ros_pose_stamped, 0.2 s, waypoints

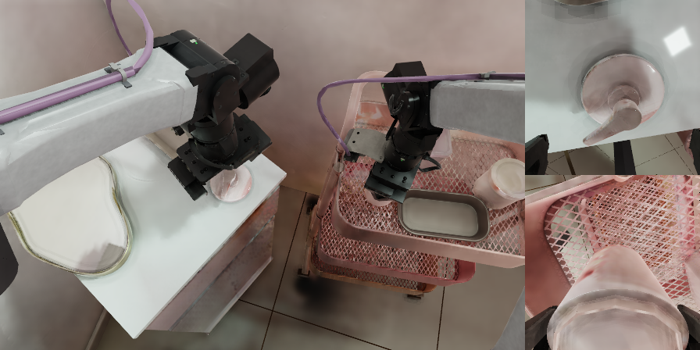R 356 -264 -36, -3 -3 -100, 89 -45 -1, 75. L 322 28 63, -2 -3 -100, 64 -77 1, 89. Camera 83 -38 607, 40 1 -92, 2 -100 -1
right_pose: {position: {x: 0.3557, y: -0.2636, z: -0.0358}, orientation: {x: 0.852, y: 0.524, z: -0.019, w: 0.006}}
right_gripper: {position: 0.0751}
left_pose: {position: {x: 0.3216, y: 0.0280, z: 0.0634}, orientation: {x: 0.940, y: 0.341, z: -0.014, w: 0.011}}
left_gripper: {position: 0.0892}

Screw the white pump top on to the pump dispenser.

right_pose: {position: {x: 0.3541, y: -0.2585, z: 0.0198}, orientation: {x: 0.854, y: 0.520, z: -0.014, w: 0.003}}
right_gripper: {position: 0.0599}
left_pose: {position: {x: 0.3200, y: 0.0413, z: 0.1074}, orientation: {x: 0.928, y: 0.344, z: -0.036, w: 0.136}}
